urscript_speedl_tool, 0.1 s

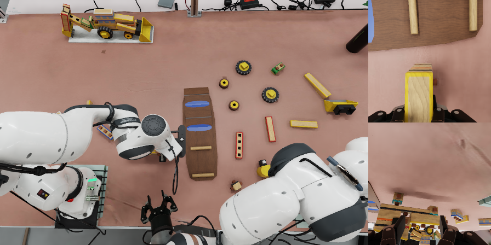R -138 938 -2, -27 60 75, -94 2 -34, 56. L -110 962 193, -1 100 -1, 0 -1 -100, 32. Camera 1057, -2 95 31, 100 3 0

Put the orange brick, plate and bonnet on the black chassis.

speedl(in_tool([0.000, 0.000, 0.000, 0.00, 0.00, 0.00]), a=5) # right
rq_move(96) # right
speedl(in_tool([0.000, 0.000, 0.000, 0.00, 0.00, 0.00]), a=5) # left
rq_move(255) # left
